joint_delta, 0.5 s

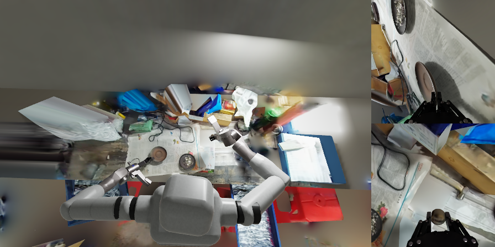R joints 44 49 -65 -99 82 58 -27, 449 -176 119, 32 18 -93, 50 -87 0, 29. L joints 9 67 49 -92 55 -10 15, 299 238 23, 53 -59 -61, -40 46 -79, 3. Camera 36 7 1375, 37 1 -93, 3 -100 1

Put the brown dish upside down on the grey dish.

R500500500500500500500471 L525590479398445526482497
